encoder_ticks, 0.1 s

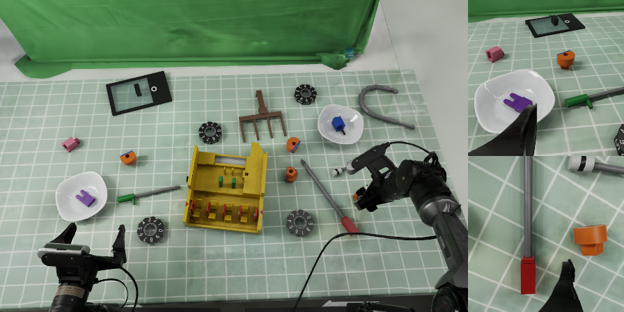R joints -9 83 -46 3 46 -40, 276 -330 94, 22 -1 -98, 52 -85 12, 59. L joints -1 0 3 0 22 3, 176 294 125, 94 -2 -34, -4 -100 -4, 100. Camera -1 -1 860, 44 0 -90, 0 -100 0
1942,2987,1519,2084,2574,1590,59,2036,2044,2079,2049,2295,2080,100

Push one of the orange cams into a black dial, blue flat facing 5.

1929,3075,1457,2095,2612,1543,58,2036,2044,2079,2049,2295,2080,100
